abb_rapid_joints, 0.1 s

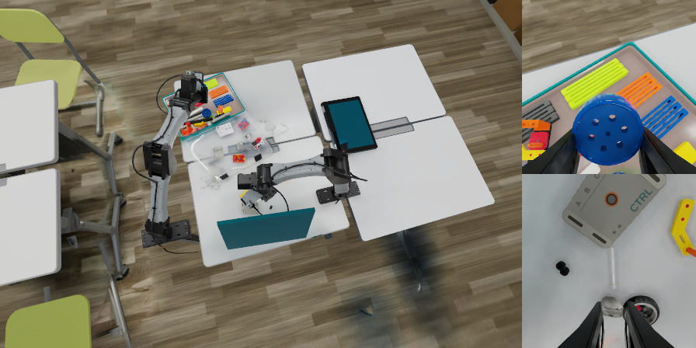R joints 78 109 82 -62 -2 -40, 65 -52 79, -4 2 -100, 88 48 -3, 20. L joints -26 144 130 -27 -3 -4, 606 117 131, 71 -28 -65, -35 -93 2, 48. Camera -166 31 1160, 28 -9 -96, -23 -97 2
T_ROB_R: MoveAbsJ [78.1,109.2,82.1,-62.4,-2.5,-40.5], vmax, fine, tool0;
T_ROB_R: g_MoveTo 19.5;
T_ROB_L: MoveAbsJ [-25.7,143.5,130.2,-27.1,-3.0,-4.2], vmax, fine, tool0;
T_ROB_L: g_MoveTo 48.0;

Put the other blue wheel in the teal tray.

T_ROB_R: MoveAbsJ [78.1,110.6,82.9,-62.9,-2.7,-40.9], vmax, fine, tool0;
T_ROB_R: g_MoveTo 18.9;
T_ROB_L: MoveAbsJ [-25.5,146.1,130.4,-26.4,-2.9,-3.9], vmax, fine, tool0;
T_ROB_L: g_MoveTo 43.8;
